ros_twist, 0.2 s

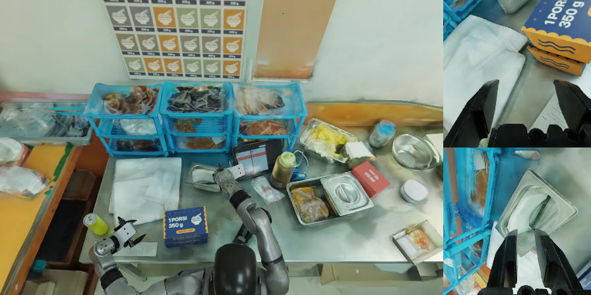R 401 72 174, 54 18 -82, -74 -35 -57, 17. L 175 363 125, 64 -47 -61, -72 -63 -28, 59. Camera -124 37 1131, 57 3 -82, 5 -100 1

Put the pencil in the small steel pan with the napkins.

finished: true
